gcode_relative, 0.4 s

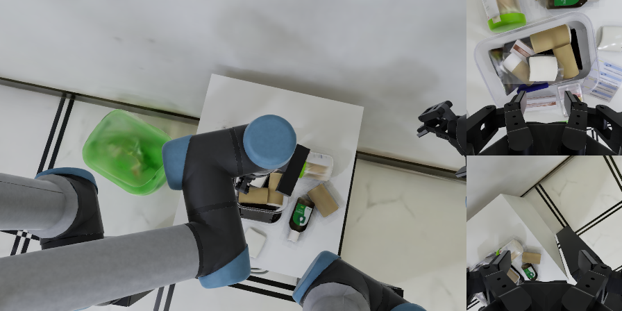R 325 -306 305, -2 2 -100, -64 -76 0, 85. L 277 14 146, 4 6 -100, -97 26 -2, 50. Camera 125 27 1003, 19 3 -98, 16 -99 0

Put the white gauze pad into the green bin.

T2 G91 G1 X-7.8 Y-12.6 Z0.8 A2.3 B-5.6 C-2.1 S49.5
